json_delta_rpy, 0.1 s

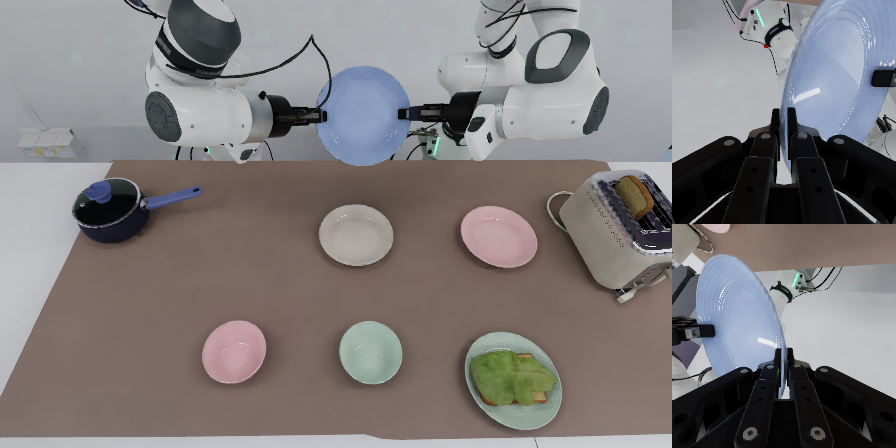R 404 -62 367, -61 63 -48, -48 -77 -42, 8. L 394 114 367, -54 -72 -44, 56 -70 45, 7. Camera 1054 -38 886, -59 1 -81, 1 100 1

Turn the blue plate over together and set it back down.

{"right": {"position": {"x": -0.5, "y": 0.0, "z": 0.7}, "rotation": {"roll": -0.3, "pitch": 4.3, "yaw": 0.0}, "grip": 0.00}, "left": {"position": {"x": -0.7, "y": 0.0, "z": 0.2}, "rotation": {"roll": -0.3, "pitch": 4.3, "yaw": 0.0}, "grip": 0.00}}
